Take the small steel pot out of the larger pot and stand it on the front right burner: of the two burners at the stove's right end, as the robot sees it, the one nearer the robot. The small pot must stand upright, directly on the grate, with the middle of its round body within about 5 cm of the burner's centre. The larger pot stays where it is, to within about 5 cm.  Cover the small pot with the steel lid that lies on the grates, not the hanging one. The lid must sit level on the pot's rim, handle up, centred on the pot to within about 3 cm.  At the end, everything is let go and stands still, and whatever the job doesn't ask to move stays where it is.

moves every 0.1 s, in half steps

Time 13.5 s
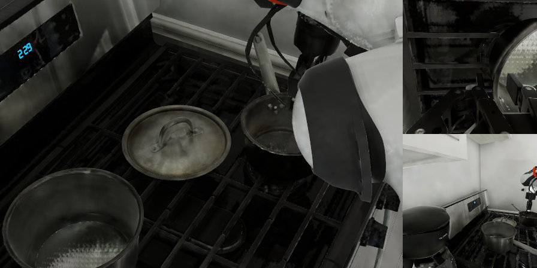C543 R547675458490599496453491412035e550579344

R499520502500498508500
R500520502500498506500
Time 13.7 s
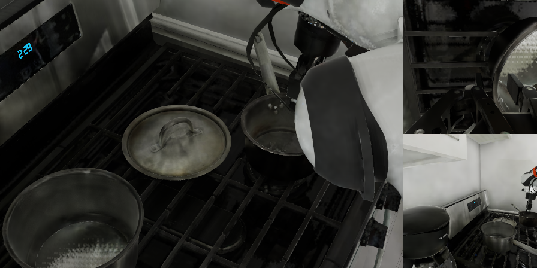C543 R546676457488599495453490412036e550579344

R500518502
R499512502
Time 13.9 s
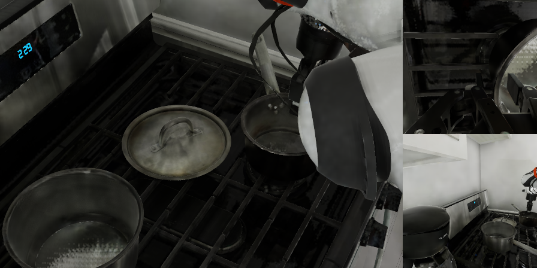C543 R547677457487599495454489412036e551579345

R497506505
R497500505
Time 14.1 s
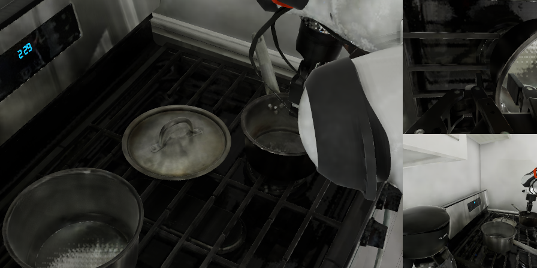C543 R546678457487599495454489412036e551580345

R499496504
R500496502
